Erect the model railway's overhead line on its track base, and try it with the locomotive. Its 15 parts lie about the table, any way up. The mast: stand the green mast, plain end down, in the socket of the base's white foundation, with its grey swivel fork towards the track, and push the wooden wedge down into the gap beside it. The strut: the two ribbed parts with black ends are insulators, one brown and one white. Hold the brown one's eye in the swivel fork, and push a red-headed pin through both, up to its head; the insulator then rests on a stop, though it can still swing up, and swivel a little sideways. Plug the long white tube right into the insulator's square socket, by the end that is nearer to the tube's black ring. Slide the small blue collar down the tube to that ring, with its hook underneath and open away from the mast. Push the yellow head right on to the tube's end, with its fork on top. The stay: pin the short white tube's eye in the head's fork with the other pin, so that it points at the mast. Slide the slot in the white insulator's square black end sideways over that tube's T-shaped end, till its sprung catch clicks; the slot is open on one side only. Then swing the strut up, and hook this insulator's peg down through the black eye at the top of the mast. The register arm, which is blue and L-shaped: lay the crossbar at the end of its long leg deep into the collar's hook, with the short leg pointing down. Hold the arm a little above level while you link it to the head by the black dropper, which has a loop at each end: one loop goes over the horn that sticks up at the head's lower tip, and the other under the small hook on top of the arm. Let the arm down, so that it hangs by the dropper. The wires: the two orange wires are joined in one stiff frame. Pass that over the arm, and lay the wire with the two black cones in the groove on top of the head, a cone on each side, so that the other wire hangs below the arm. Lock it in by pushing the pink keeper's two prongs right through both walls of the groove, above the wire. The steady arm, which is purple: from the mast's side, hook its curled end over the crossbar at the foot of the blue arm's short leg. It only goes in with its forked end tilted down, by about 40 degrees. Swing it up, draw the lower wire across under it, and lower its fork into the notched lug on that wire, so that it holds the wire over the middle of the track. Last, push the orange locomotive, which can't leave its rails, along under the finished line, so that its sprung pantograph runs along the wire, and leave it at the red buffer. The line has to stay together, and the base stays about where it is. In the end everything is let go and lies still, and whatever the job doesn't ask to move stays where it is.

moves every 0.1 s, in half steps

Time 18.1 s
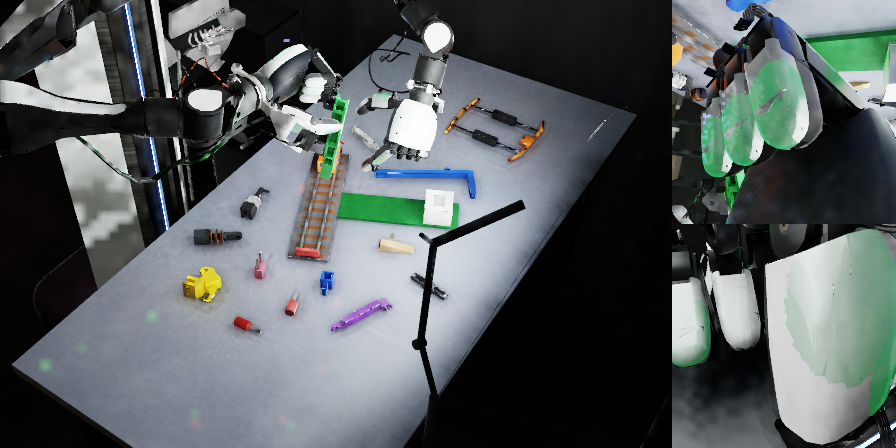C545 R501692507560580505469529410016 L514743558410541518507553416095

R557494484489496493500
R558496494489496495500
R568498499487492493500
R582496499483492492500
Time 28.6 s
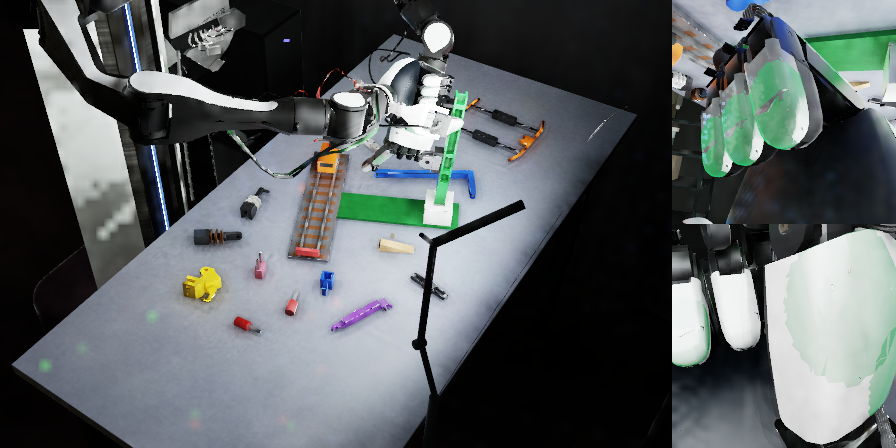C545 R550702521573568493488503401016 L514743558410541518507553416095

R499516506
R499516506
R499516506
R499516506
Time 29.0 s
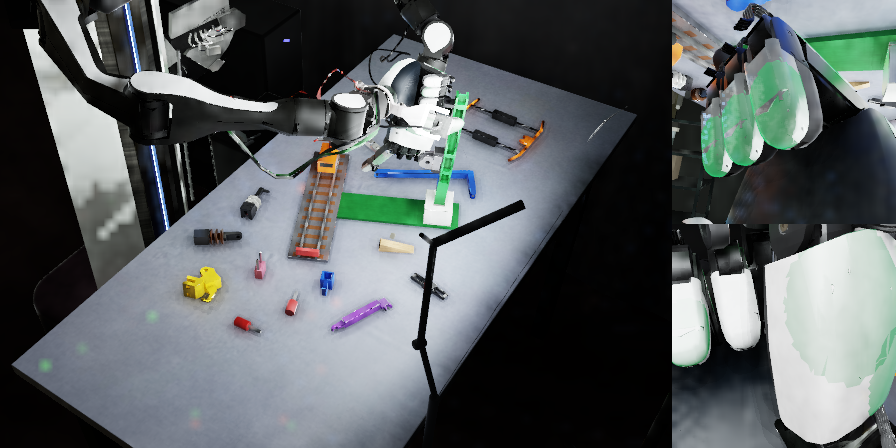C545 R550702521573568493488503401016 L514743558410541518507553416095

R501518506
R501516506
R501516506
R501516506
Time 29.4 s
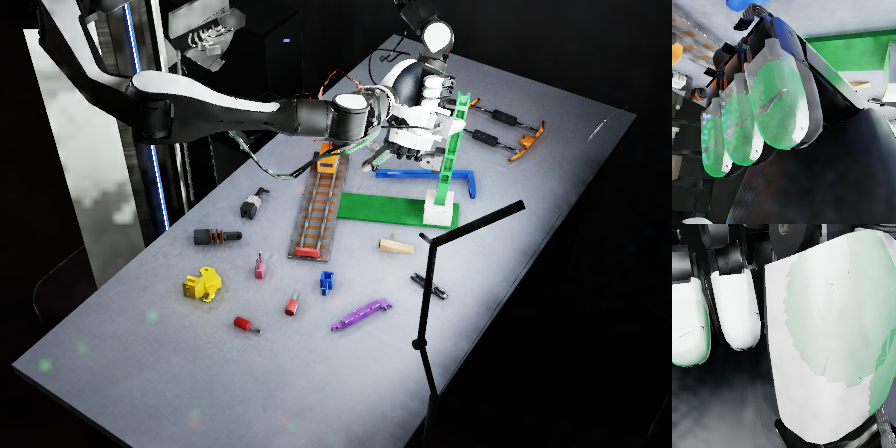C545 R551703521573568493488503401016 L514743558410541518507553416095

R498516504
R494516505498500500500
R488518505498500498500
R485520506498500496500
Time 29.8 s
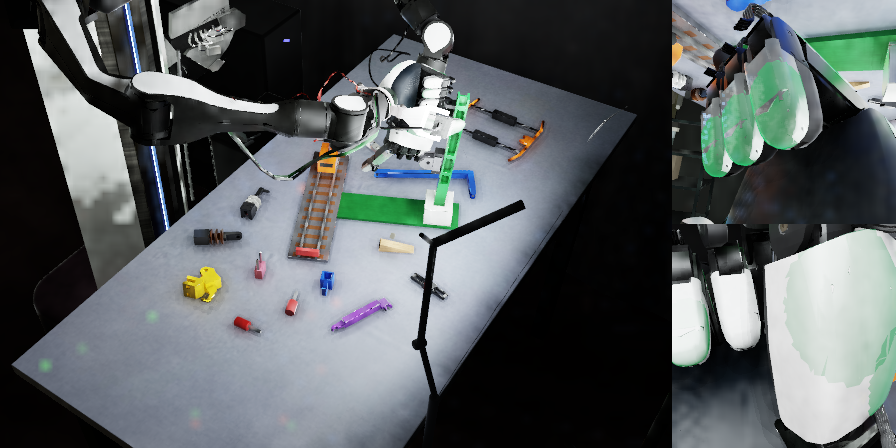C545 R551703521575566492488503401016 L514743558410541518507553416095

R486518503
R487518505500498498500
R485518506500500496500
R483520506
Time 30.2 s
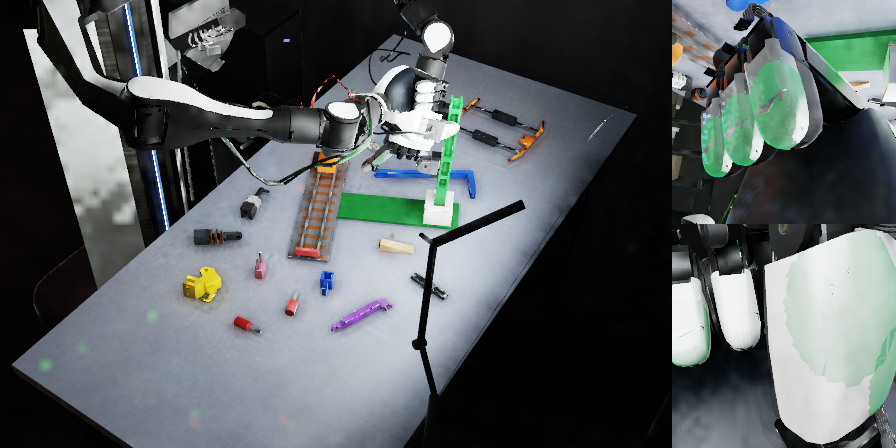C545 R548706521576564492488502401016 L514743558410541518507553416095

R488512505
R496498502
R502492500
R502492500
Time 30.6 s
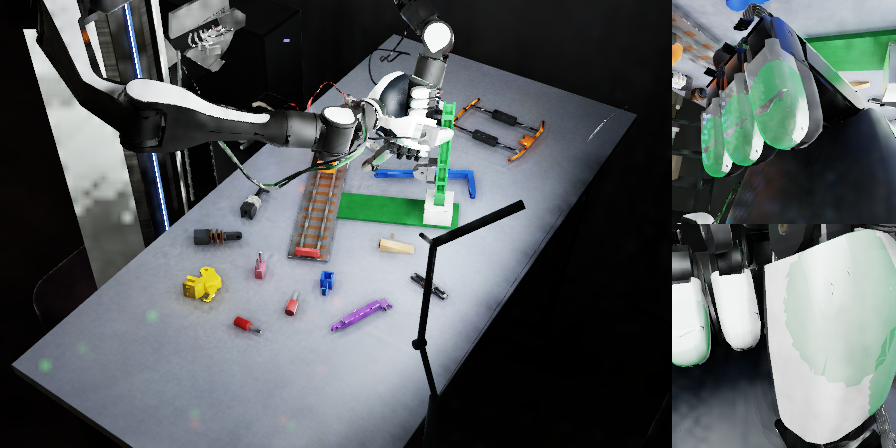C545 R547709522576565492488501401016 L514743558410541518507553416095

R502492500
R502492500
R502492500
R502494502
R502496502
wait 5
R502500502
R504502502500498504500
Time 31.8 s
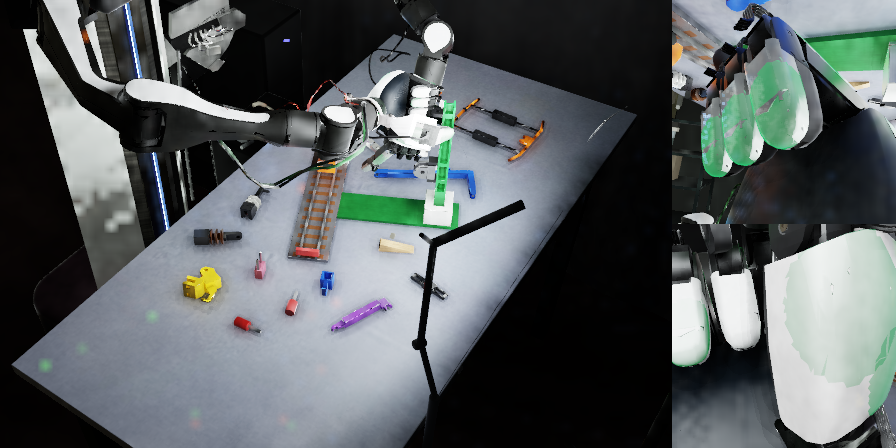C545 R547708522576565492488502401015 L514743558410541518507553416095

R502508502
R500514500
R498514500
R500510500
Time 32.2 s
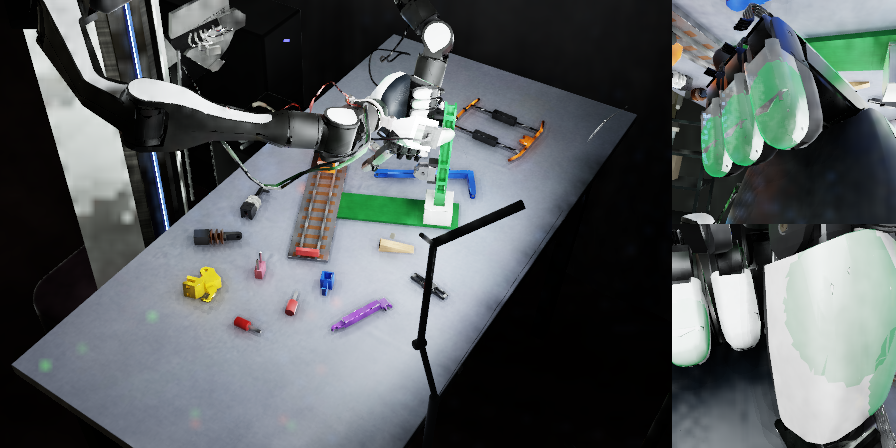C545 R547709522575565493489502401015 L514743558410541518507553416095

R500506502
R498504500
R498504500
R500504500
R500504498
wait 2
R498502500500500500525
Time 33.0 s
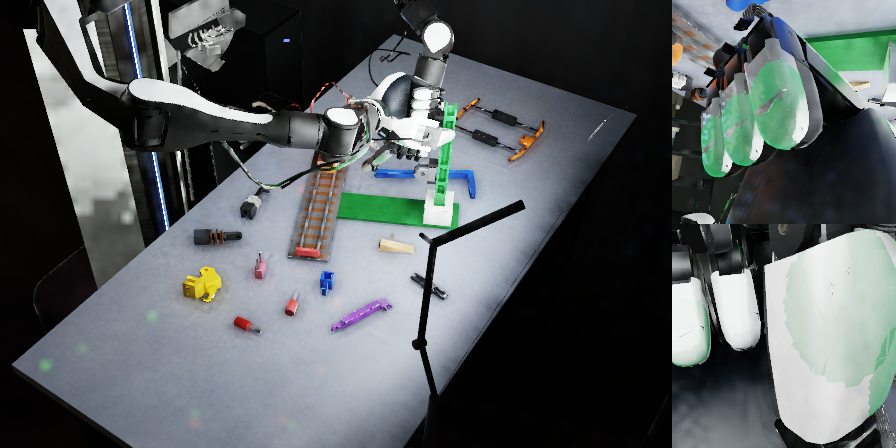C545 R547709522575566493489502401016 L514743558410541518507553416095

R498502500500500500525
R500502500500500500517
R500502500500500500511
R500500498500500500508
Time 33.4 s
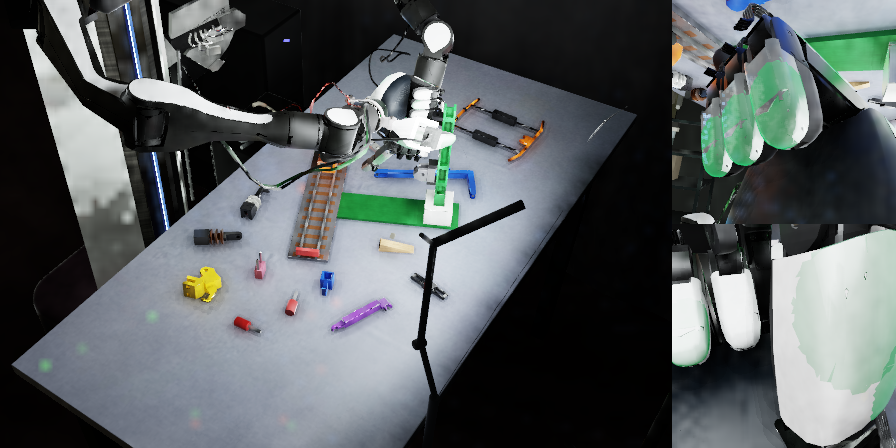C545 R547709522575566493489502401028 L514743558410541518507553416095

R500500500500500500506
R500500500500500500505
R500500498500500500505
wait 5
R484496502
R468492503
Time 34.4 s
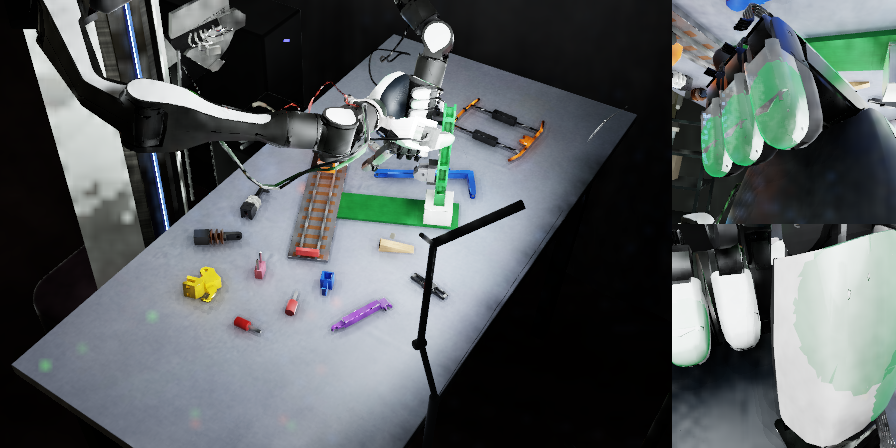C545 R546709522575566493489502401030 L514743558410541518507553416095

R450488503
R442486504
R440512488499502508500
R443538474500500514500
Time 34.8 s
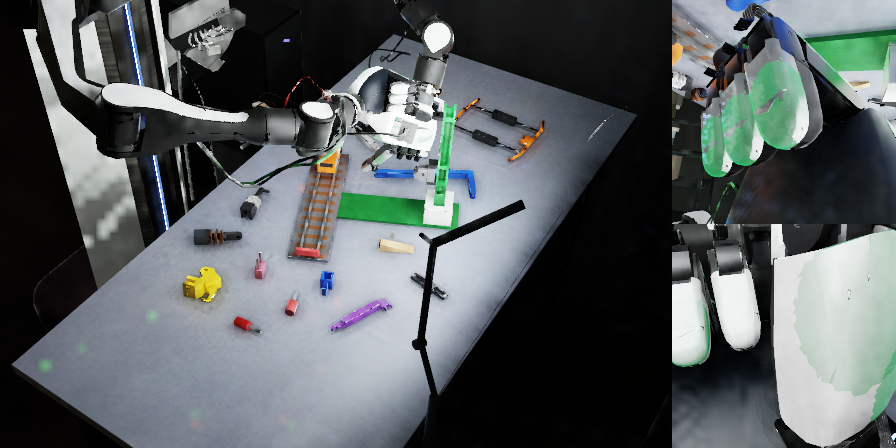C545 R536709523573568494489503401030 L514743558410541518507553416095

R457538470499500512500
R470552465500500514500
R480558462500500518500
R484566460500500520500
